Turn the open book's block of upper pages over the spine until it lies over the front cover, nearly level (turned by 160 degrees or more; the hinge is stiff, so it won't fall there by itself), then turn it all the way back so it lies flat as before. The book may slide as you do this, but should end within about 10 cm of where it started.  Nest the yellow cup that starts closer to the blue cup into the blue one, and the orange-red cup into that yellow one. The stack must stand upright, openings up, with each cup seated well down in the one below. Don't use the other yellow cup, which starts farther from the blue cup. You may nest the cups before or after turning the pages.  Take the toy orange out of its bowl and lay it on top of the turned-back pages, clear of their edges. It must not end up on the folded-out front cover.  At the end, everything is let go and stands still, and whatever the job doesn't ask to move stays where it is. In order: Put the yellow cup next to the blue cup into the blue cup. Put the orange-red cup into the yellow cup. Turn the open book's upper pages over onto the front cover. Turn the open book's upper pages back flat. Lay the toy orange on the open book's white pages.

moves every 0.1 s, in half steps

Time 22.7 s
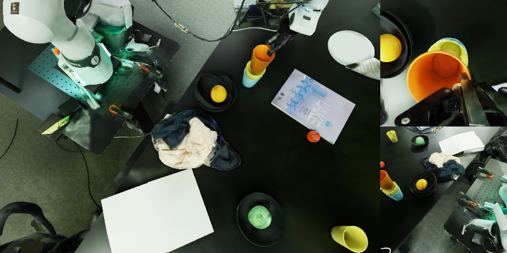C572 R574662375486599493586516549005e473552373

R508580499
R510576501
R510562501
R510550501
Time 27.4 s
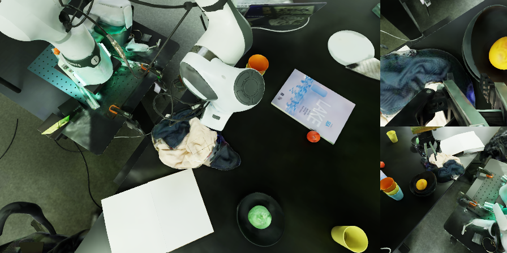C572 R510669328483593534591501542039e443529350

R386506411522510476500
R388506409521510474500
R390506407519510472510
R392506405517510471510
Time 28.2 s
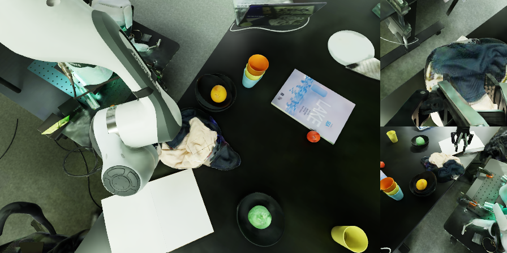C572 R471672301508586550591473531050e429527339

R395510398511512465500
R395514396509512465500
R398518388505512464500
R399520382503512464500
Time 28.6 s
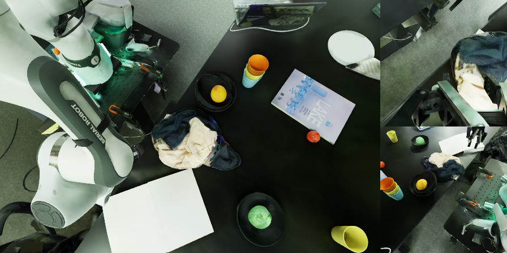C572 R454673290523582552588460524050e423529333

R399524376500512462500
R400526370498512462500
R407532359493512463500
R412536349491514463500
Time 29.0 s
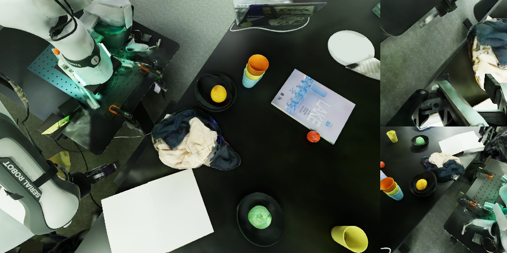C572 R435675274542577549581444518050e416535321

R431542337489514463500
R444548328487512463500
R467558318483512464500
R486564312481512466500
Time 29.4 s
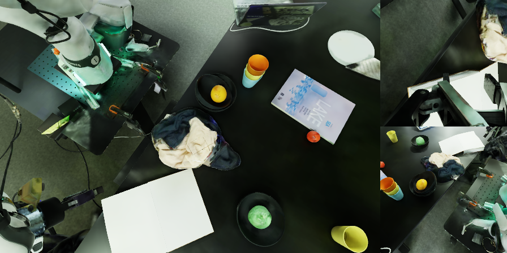C572 R425679253558572539573433515050e408547309

R507566318479512468500
R520564327479510470500
R528558350480508474500
R528550370482506478500
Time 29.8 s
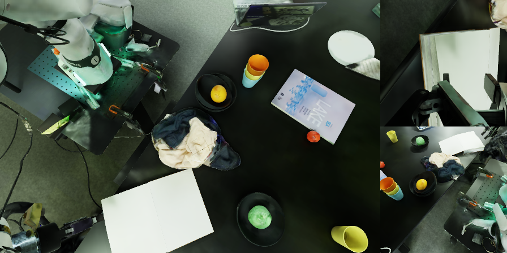C572 R427686233568567529565426517050e403560300

R524538400485502485500
R517528421489500487500
R511518443493500491500
R508512459495500491500
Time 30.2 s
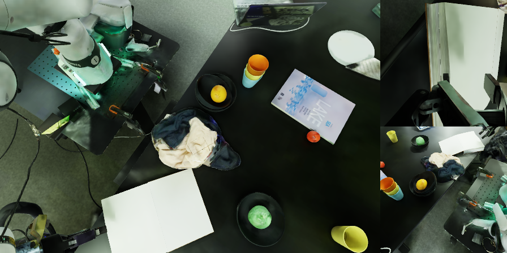C572 R429690225571566526563425519050e402568296

R505510468497500494500
R505508472497500494500
R504508474497500494500
R506508476497500494500
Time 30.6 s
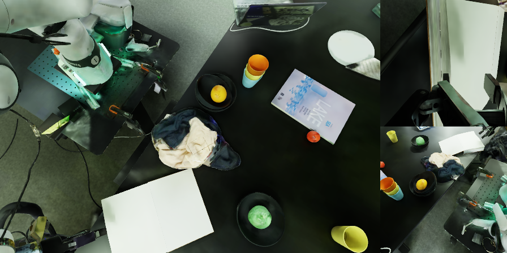C572 R429690224572565525562424519050e402569296

R504508478
R502506484
R499504490
R499500494
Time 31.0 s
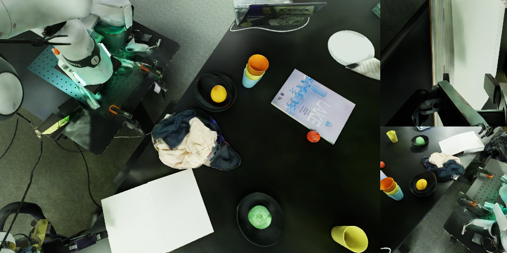C572 R430691221573564525560423520050e401572295

hold
R498496502
R498496504
R498498504
R500498504
R500498504
R502498504
R502498504
R502498504
R506514505
R512530503500498502500
